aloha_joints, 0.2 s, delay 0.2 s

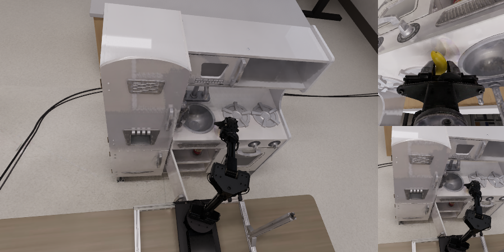R joints -23 -1 25 -1 31 1, 332 -143 37, 52 -23 -82, 39 92 -1, 21. Camera -197 253 876, 52 -24 -82, -14 -97 20
[-0.403, -0.018, 0.437, -0.019, 0.545, 0.009, 0.39]

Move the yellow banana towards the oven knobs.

[-0.625, 0.092, 0.248, -0.024, 0.601, 0.011, 0.14]
